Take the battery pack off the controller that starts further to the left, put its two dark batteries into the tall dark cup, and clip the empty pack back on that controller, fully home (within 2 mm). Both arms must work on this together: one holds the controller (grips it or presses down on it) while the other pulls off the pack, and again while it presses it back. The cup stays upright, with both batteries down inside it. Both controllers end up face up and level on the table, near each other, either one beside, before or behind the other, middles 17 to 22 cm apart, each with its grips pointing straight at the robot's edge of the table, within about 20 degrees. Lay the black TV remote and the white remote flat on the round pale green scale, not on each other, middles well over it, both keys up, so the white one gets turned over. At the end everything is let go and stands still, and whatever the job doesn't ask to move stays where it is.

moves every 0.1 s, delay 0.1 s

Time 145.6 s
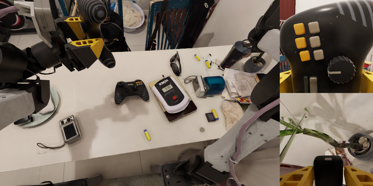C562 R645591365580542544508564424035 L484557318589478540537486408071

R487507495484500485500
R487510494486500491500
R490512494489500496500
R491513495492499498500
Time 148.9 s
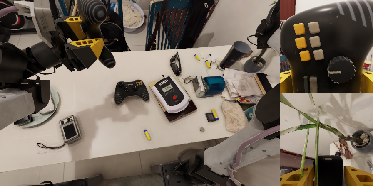C562 R634579360571544555517565426035 L484557318589478540537486408071

R462501494506473509500
R461499495506472508500
R459496495506472508500
R457496495505472508500
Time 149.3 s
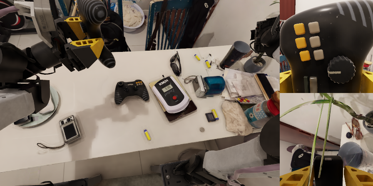C562 R622576356552543574529573438035 L484557318589478540537486408071

R455496495505472509500
R455497494504472509500
R454499493504471509500
R454500493504471509500
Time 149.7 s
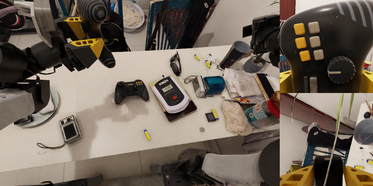C562 R609571353529539587537580452035 L484557318589478540537486408071

R452500492503472510500
R451500492502472511500
R464502494501479508500
R463502495501479508500
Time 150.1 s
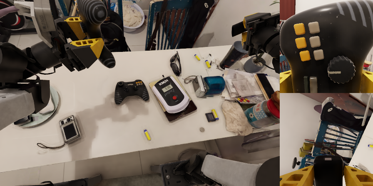C562 R595568350503536593540585466035 L484557318589478540537486408071

R459503493500477509500
R467504494500481508500
R463501494501480508500
R457500493501477509500
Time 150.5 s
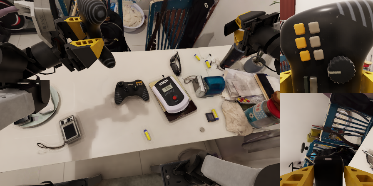C562 R587566349485533593539588474035 L484557318589478540537486408071

R463502494500480508500
R460502493499479509500
R456501492499479509500
R460500493499481508500
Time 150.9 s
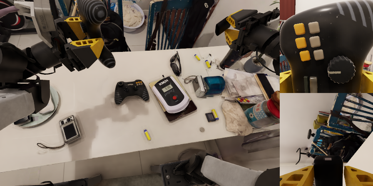C562 R577565347467531589537591482035 L484557318589478540537486408071

R458497491499480509500
R456497491499479511500
R462497492499481510500
R460496491499480510500
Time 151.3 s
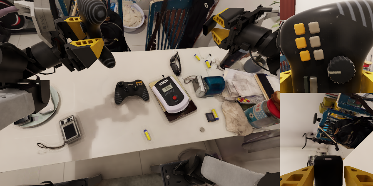C562 R564563345450528582533594488035 L484557318589478540537486408071

R457496491498479511500
R461497492498481510500
R461496491497481510500
R460496491496481510500
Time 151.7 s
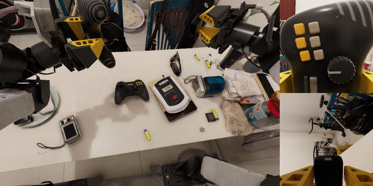C562 R552562343435523572527596493035 L484557318589478540537486408071

R462496492496482510500
R461496493495481510500
R459495493495480510500
R462496495495482510500
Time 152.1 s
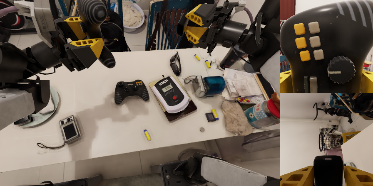C562 R540560340422520560521598495035 L484557318589478540537486408071

R462494495495482510500
R460495493494481511500
R463498494493482510500
R463500493491482511500
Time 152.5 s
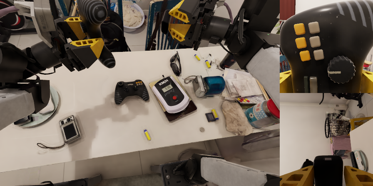C562 R527557337412513545514599499035 L484557318589478540537486408071

R461502492489482511500
R464507492487483510500
R463514491483483510500
R462516492482482510500
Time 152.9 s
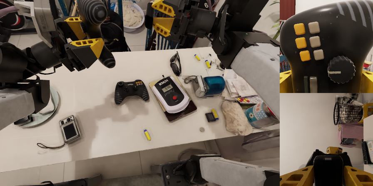C562 R515552335405503530504600503035 L484557318589478540537486408071

R465517493481483509500
R468519493479485507500
R472520495480487505500
R474519496482489503500
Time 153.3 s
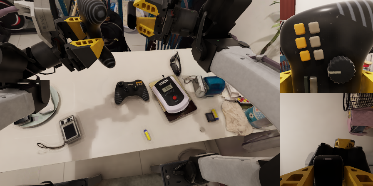C562 R503550331401494515494600499035 L484557318589478540537486408071

R478520499484491502500
R482520500487494500500
R485521502489496499500
R488520503491498499500
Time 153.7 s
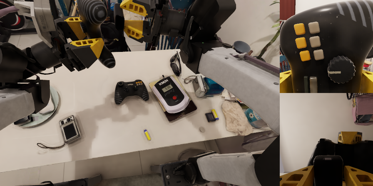C562 R497550328401491507491599491035 L484557318589478540537486408071

R489520505492500499500
R489520506493500498500
R489518506494501498500
R490516505495501499500
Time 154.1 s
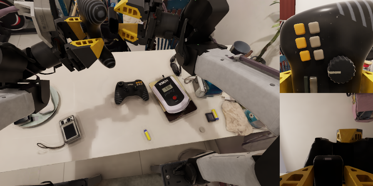C562 R493552327401492506491599487035 L484557318589478540537486408071

R493514506
R495515507
R497514507497500499500
R497514506497500498500
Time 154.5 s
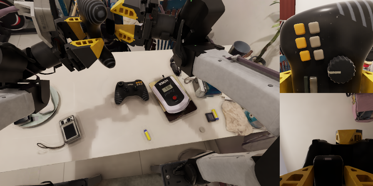C562 R492552327401491506491599486035 L484557318589478540537486408071

R497515506497500498500
R497514506497500498500
R497513506
R498511505
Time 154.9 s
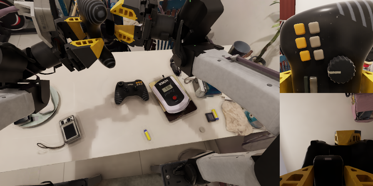C562 R492553327401492506491598485035 L484557318589478540537486408071

R499508503
R500503501
hold
hold
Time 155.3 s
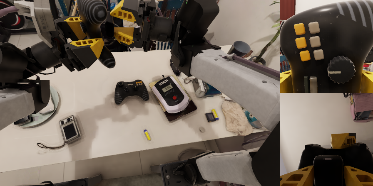C562 R491555328400493507492598484035 L484557318589478540537486408071

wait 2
R497501498500499500500 L503500499500501500490
R494501495500498500500 L506500498
R493500494500497500500 L506500497500502500490
R493500494 L506500497
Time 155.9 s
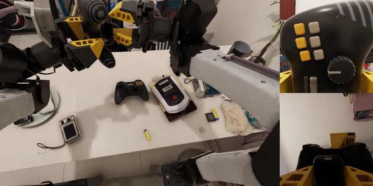C562 R490556327400493505492598483035 L484557318589478540537486408071

R493505498499498500500 L504500498
R493509501498498500500 L502500499500501500490
R494511503497498499500 L500500500
R496510503497499499500
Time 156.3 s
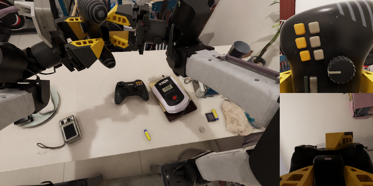C562 R488558327400494503493598482035 L484557318589478540537485408071

R496509503497499499500
R497509503497499499500
R496508502 L501498501
R496507501 L501497502
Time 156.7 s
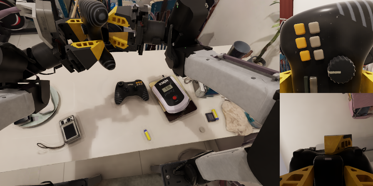C562 R488559327400494503494598481035 L484558317590479538536485408071

R496504499498499500500 L500497502
R496501497499498500500 L500497502
R496499496500498500500 L501497501
R496499495 L501498502
R497499495 L501498502
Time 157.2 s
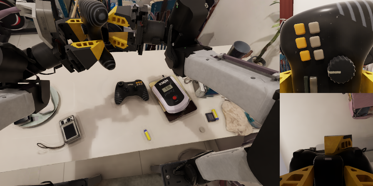C562 R487559328400494504493598481035 L484558317590479538536485408071

R497499495 L501498501
R497499495 L501498501
R497499495 L501498501
R497499495 L501498501
R497499495 L501498501
R497499495 L501498500
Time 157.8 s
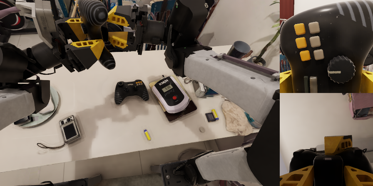C562 R487559328400494504493598481035 L484558317590478539536485408071

R497499495
R502499499500499500500 L497498502501498500490
R506499502500500500500 L494499503
R510499505500502500500 L490498504501496500490
R513499509 L487498506501495500490
R516494511502501501500 L487498505501495500490
R517490512503499501500 L489498505501496500490
R515488511503498501500 L490500503501497501490
R508485506504498502500 L492502500
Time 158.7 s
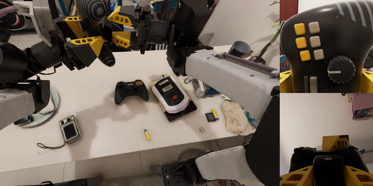C562 R490560330400494504493598480035 L483557319587476542540484409071

R503483501504499502500 L493503499500500503490
R500485500503500502500 L493503498500501503490
R498486500503501501500 L496503497500502503490
R497486500503501501500 L500503496500503503490
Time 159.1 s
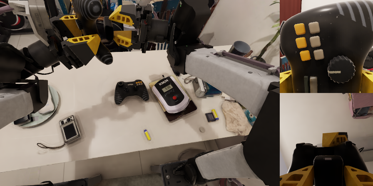C562 R490559330400494503493598480035 L481557320586476544542485410071

R495485499504501502500 L501502497500502502490
R497483501505502502500 L501501498
R500483503505503502500
R502483504505503502500
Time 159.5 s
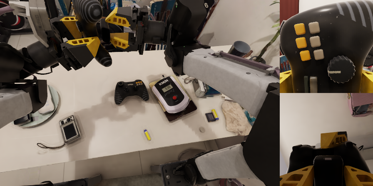C562 R488560329400494501494597478035 L481558319588478542540486410071

R502483503506503502500
R502483503506502502500
R502483503505502502500
R503484502505502502500
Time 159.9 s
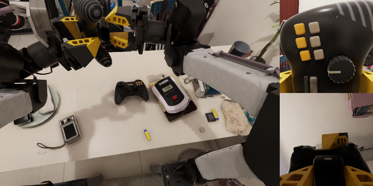C562 R488559329400494502494598480035 L481558319588478542540486409071

R503488501503502502500
R503491500
R503492499
R502494499
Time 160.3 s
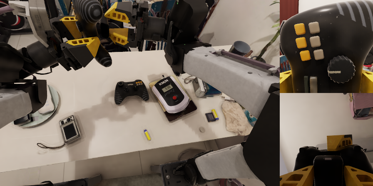C562 R488557330400493503493598482035 L481557319588478542540486409071

R502496499
R501498500
hold
hold
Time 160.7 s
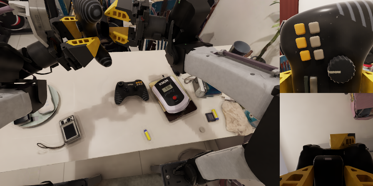C562 R488556329400492503492598483035 L481557319588478542540486409071

hold
R498500498500499500500 L502500500500501500490
R496500496500498500500 L504500499
R494500495 L505500498
R493500494500497500500 L506500498500502500490
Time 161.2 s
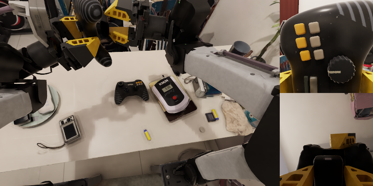C562 R488556329400492503492598483035 L481557319588478542540486410071

R491506496499497499500 L503499499
R490510498498497499500 L501500500500501500490
R491512499497497498500 L500500500
R492515502497498498500
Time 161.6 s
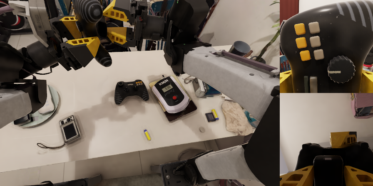C562 R486556328400492502492598483035 L481557319588478543540486410071

R493518504496498498500
R493518505496498498500 L502500499
R493518504496498498500 L502500499
R493516503497498498500 L502500499
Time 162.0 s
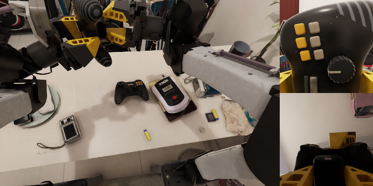C562 R486556328400492502492598482035 L481557319588478543540486410071

R493512500498498498500 L503500499
R493509498499497499500 L503501499
R493507497 L503501499
R494506497 L502501500
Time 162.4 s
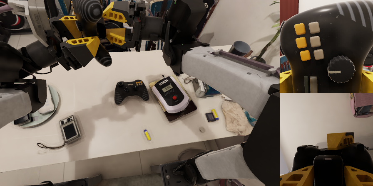C562 R486557328400493501492598482035 L481557319588478542540486409071

R494506498
R495506498
R495507498 L501502500
R495507498 L501502500
R495507498 L501502500
R495507498
R496507499
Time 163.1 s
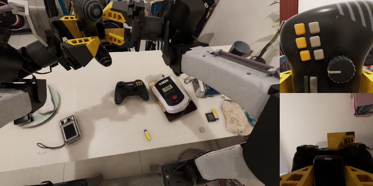C562 R485556328400492501492598482035 L481557319588478542540486409071

R496507499
R497507499
R497506500
R497506499
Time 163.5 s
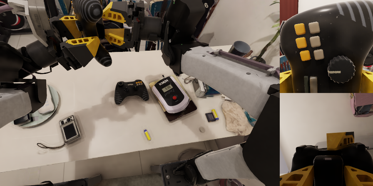C562 R485557328400493501493598481035 L481557319588478542540486409071

R498504499
R500502500
R500502501
R500500499502499496500
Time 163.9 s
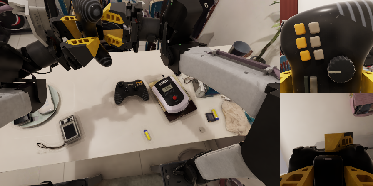C562 R484557328400493500493598481035 L481557318588478542540486409071

R500498498504499493500 L501501500
R498495493508498493500 L504500498
R497491487511496494500 L507498495503502501490
R494490483510495497500 L509498494504502501490
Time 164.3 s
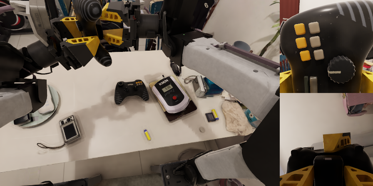C562 R483558329400502499502598479035 L481558319588478543540482410071

R492489480510494500500 L510498494504503501490
R491490479507494501500 L511498494503503501490
R492491480503494501500 L511499494503503501490
R492492480501494501500 L511499495503502501490
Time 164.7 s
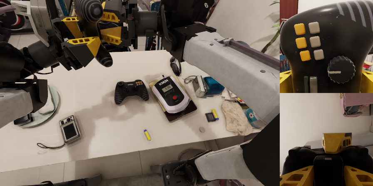C562 R482557327400504497505599487035 L482557319588478542539483409071

R491492478500494501500 L512499494503503501490
R490491477499493500500 L512499494503503501490
R489491475499493500500 L513499493503503501490
R489491475500492501500 L513499493503504502490
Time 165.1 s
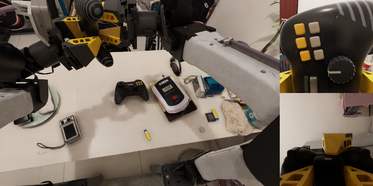C562 R482557327400505497505599488035 L482557319588478542539483409071

R490492475499492501500 L513500492503504502490
R490492475499492501500 L513500492503504502490
R490492475499492501500 L513500492503504502490
R490492475499492501500 L514500492503504502490
R490492475499492501500 L513500492503504502490
R490492475499492501500 L513500492503504502490
R490492475499492501500 L514500492503504502490
R494495483499494501514 L509500495502503501490
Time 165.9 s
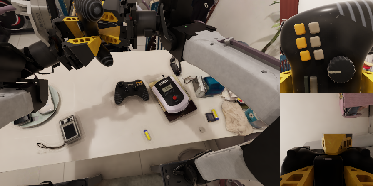C562 R482557327400505498505599488035 L482557319588478542539483410071

R498498492499497500500 L504500498501501501490
R499500495499498500496 L502500499
R499502497499499499492 L501500499500500500490
R502502500 L498500501
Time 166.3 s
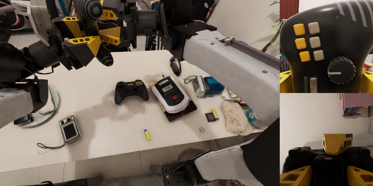C562 R482557327400505498506599488039 L482557319588477542539483410071

R506501504500501500500 L496500502500498500490
R510501508500503500507 L492500504
R514501511500504500507 L488500505500496500490
R517501514500505500511 L485500506500495500490
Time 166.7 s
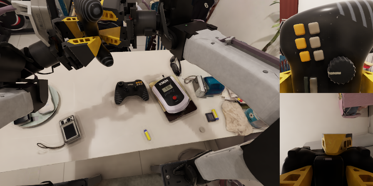C562 R482557327400506498506599488041 L482557319588478542539483409071

R520501516500506500508 L482499507500494500490
R532498516500509500500 L480512506498490504490
R542495512500511500500 L480524505496486509490
R539493507500510500500 L483521500500487510490
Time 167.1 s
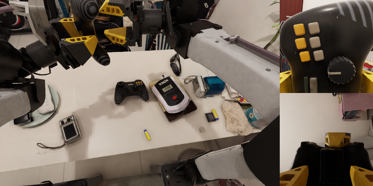C562 R487557331400506503506599487050 L479561322586482547543477413071

R542489500501510501500 L484517495506487514490
R545486497502510501500 L483520495504487517490
R541489498501509501500 L484519496504488516490
R542490498501509501500 L484518496506489518490
